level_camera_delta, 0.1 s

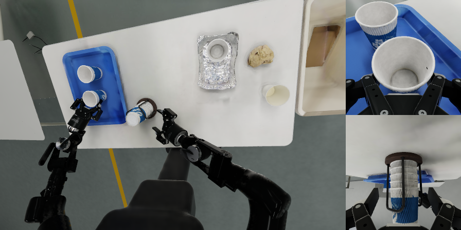R -224 665 -247, -79 57 23, -28 -1 -96, 86. L -546 693 -170, 31 59 75, 93 -1 -38, 71. Camera 753, -20 93 -31, 98 22 0

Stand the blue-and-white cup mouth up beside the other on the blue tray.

R500500500500500500499 L498500500500500500501
